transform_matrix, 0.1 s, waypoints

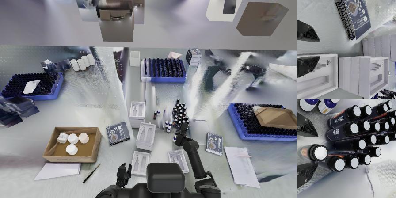R 582 -237 69, 63 -23 -74, -35 -94 0, 55. L 251 214 126, 81 -6 -58, -8 -100 0, 33. Camera -62 73 1296, 64 2 -77, 7 -100 3
right matrix: 0.697 -0.345 0.628 0.582 -0.260 -0.938 -0.227 -0.237 0.668 -0.005 -0.744 0.069; gripper: 0.055
left matrix: 0.577 -0.076 0.813 0.251 -0.045 -0.997 -0.061 0.214 0.816 -0.002 -0.578 0.126; gripper: 0.033

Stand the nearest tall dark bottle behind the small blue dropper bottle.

right matrix: 0.697 -0.345 0.629 0.584 -0.258 -0.939 -0.229 -0.238 0.669 -0.002 -0.743 0.067; gripper: 0.015
left matrix: 0.570 -0.076 0.818 0.252 -0.046 -0.997 -0.061 0.215 0.821 -0.003 -0.572 0.126; gripper: 0.034
